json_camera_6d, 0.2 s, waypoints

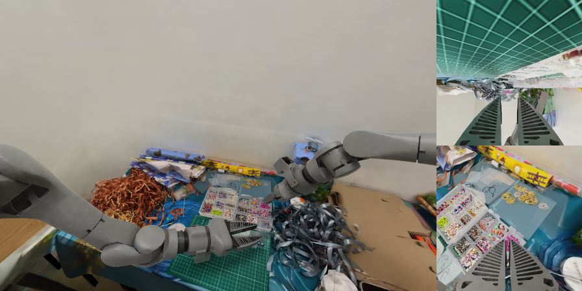R 196 225 710, -33 57 75, 87 -13 48, 6. L 126 291 589, 91 9 40, -30 -52 80, 33. Base. Camera 622, 0 -84 -54
{"right": {"position": [0.196, 0.225, 0.710], "rotation": [-0.366, -0.813, 0.453, 0.870, -0.126, 0.476], "gripper": 0.006}, "left": {"position": [0.126, 0.291, 0.589], "rotation": [-0.281, 0.850, 0.445, -0.302, -0.518, 0.800], "gripper": 0.033}, "base": [0.000, 0.000, 0.000]}

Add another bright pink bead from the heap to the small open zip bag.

{"right": {"position": [0.197, 0.227, 0.716], "rotation": [-0.369, -0.810, 0.456, 0.869, -0.127, 0.477], "gripper": 0.006}, "left": {"position": [0.125, 0.291, 0.590], "rotation": [-0.284, 0.851, 0.443, -0.305, -0.518, 0.799], "gripper": 0.030}, "base": [0.000, 0.000, -0.001]}
